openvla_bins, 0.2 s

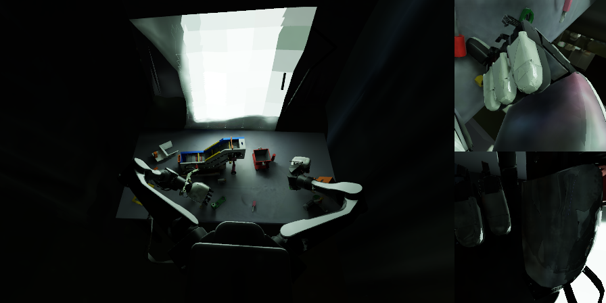R 377 128 1307, -15 43 89, -59 69 -43, 27, tips 30 98 74, 32 45 78, 27 73 8, 43 70 -3, 56 69 -17. L -140 239 1280, -1 55 84, 92 33 -20, 15, tips 27 -89 78, 28 -47 79, 22 -72 16, 38 -71 6, 54 -70 -5. Camera 1221, 2 -54 -84

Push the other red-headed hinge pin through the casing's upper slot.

128 128 128 128 128 128 85 128 128 128 128 128 128 128 128 128 128 128 128 128 128 128 127 128 128 128 127 129 0 128 129 128 128 127 128 128 128 128 128 128 128 128 128 128
